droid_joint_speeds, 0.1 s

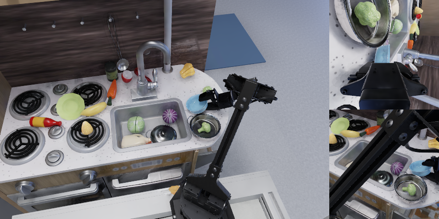R joints -40 44 1 56 82 133, 348 -114 39, 28 82 -50, 17 47 87, 37. Camera -181 122 711, 61 -11 -79, -18 -98 0

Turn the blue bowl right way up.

[-0.12, 0.01, -0.07, -0.12, 0.06, -0.03, 0.26]
